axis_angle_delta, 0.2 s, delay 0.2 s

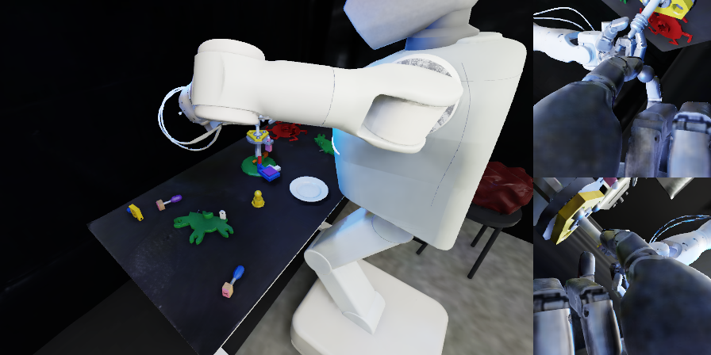R 508 -43 195, -22 84 -50, -97 -25 -1, 18, tips -45 -80 199, -42 -106 198, -26 -75 100, -5 -78 93, 13 -85 83. L 535 80 264, -18 -69 -70, 97 -26 0, 13, tips -40 85 193, -40 106 194, -25 77 99, -4 79 94, 15 84 84. Camera -80 660 622, 51 -60 -62, -77 -64 0

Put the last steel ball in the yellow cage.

right position: 0.0 0.0 0.0; rotation: 0.35 0.60 -0.72 0.1; gripper: 2.0; thumb: 0.0 0.0 0.0; index: 0.0 0.0 0.0; middle: 0.0 0.0 0.0; little: 0.0 0.0 0.0
left position: -0.4 2.5 -1.7; rotation: 0.03 -0.10 0.99 0.2; gripper: 0.0; thumb: 0.0 0.0 0.0
